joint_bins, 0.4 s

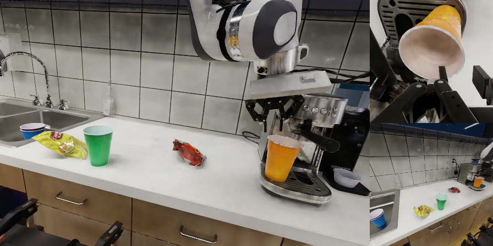R joints -55 16 14 -128 -6 168 -39, 497 -426 201, 35 -26 -90, 5 96 -26, 35. Camera -29 -272 329, 94 17 -28, 21 -97 10

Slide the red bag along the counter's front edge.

129 129 127 128 128 128 128 101
